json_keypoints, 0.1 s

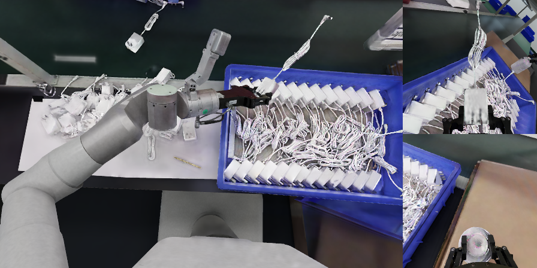R 312 -649 173, 64 30 -71, 43 -90 -1, 33. L 409 -95 170, 31 -87 -38, -62 -49 62, 36. Camera 159 37 767, 23 2 -97, 4 -100 -1
{"right": {"points": [236.0, -685.2, 258.1, 301.1, -624.6, 173.2, 323.8, -672.9, 173.0]}, "left": {"points": [371.0, 9.1, 215.4, 391.5, -109.0, 187.2, 425.8, -81.8, 153.0]}}

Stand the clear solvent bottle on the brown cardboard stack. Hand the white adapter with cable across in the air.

{"right": {"points": [237.8, -684.5, 259.4, 298.0, -614.3, 174.0, 330.5, -683.3, 174.2]}, "left": {"points": [370.9, 9.1, 215.4, 402.3, -100.3, 176.3, 414.6, -90.6, 164.0]}}
